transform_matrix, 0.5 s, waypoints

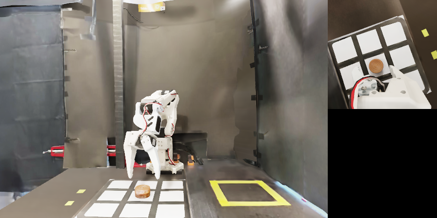R 158 -50 46, 37 -14 -92, -34 -94 1, 55. Camera 616 35 193, -100 -6 -2, -6 100 -2
matrix: 0.867 -0.337 0.367 0.158 -0.306 -0.941 -0.143 -0.050 0.394 0.012 -0.919 0.046; gripper: 0.055

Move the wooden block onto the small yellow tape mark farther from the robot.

matrix: 0.849 -0.337 0.408 0.163 -0.299 -0.941 -0.156 -0.050 0.437 0.011 -0.900 0.016; gripper: 0.056
